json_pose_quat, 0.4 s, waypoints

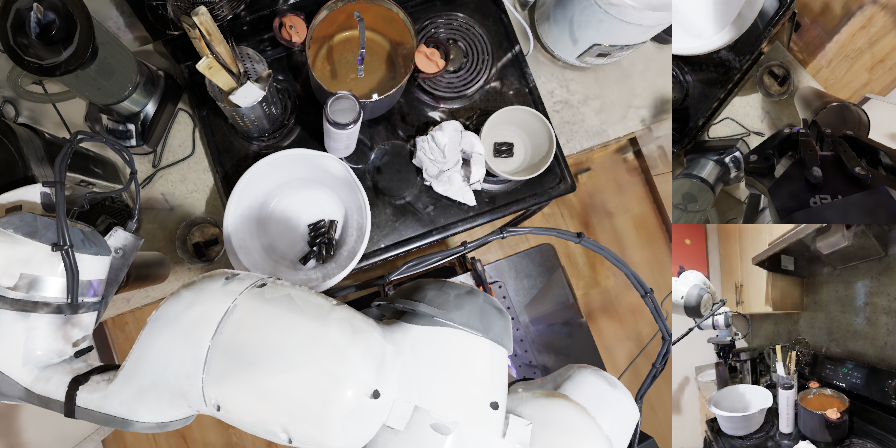R 482 515 217, -3 -1 -100, -66 75 1, 7. Camera 351 167 916, 6 -3 -100, -37 -93 0
{"arm": {"position": [0.482, 0.515, 0.217], "rotation": [0.016, 0.355, -0.935, 0.000], "gripper": 0.007}}

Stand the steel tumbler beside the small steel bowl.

{"arm": {"position": [0.492, 0.550, 0.137], "rotation": [0.008, 0.349, -0.937, -0.010], "gripper": 0.000}}
